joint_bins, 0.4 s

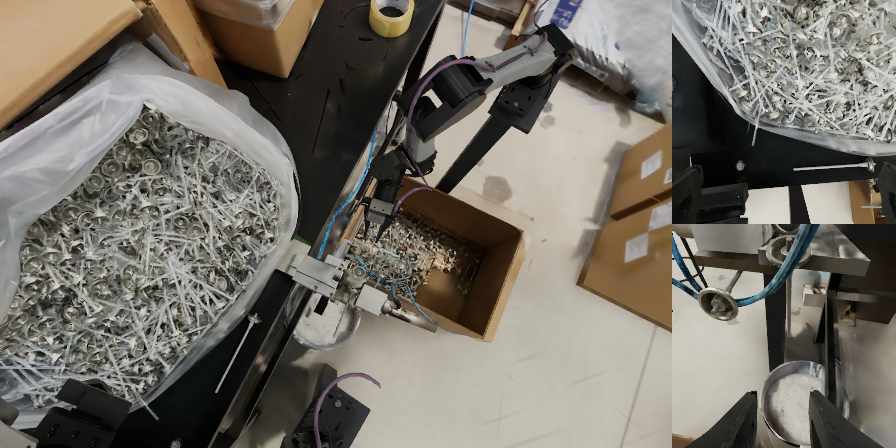R joints 64 166 65 73 -36 -19, 118 19 -141, -22 90 -38, 97 25 3, 26. L joints 14 74 91 -78 6 10, 278 499 313, 48 0 -88, 3 -100 1, 90. Camera 88 232 783, 13 -20 -97, -84 -54 0

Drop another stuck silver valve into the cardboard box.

134 169 187 142 125 147 74 128 128 128 128 128 128 255
